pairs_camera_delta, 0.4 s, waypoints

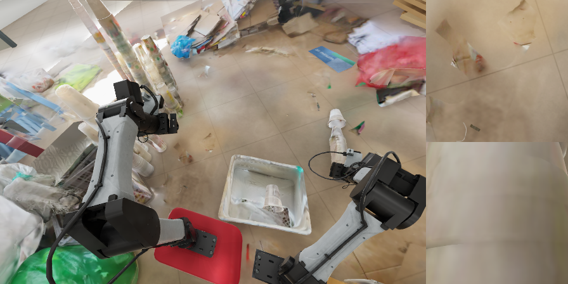R 596 131 795, 31 -2 95, 93 21 -30, 65. L -183 -54 631, 16 4 99, 98 -8 -15, 98. Camera 948, -17 -49 -86

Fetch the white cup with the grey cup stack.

R: position x=+11 y=-13 z=+14 rotation rx=+1.5 ry=+0.2 rz=+0.2 grip=-40 | L: position x=+0 y=+0 z=+0 grip=+1
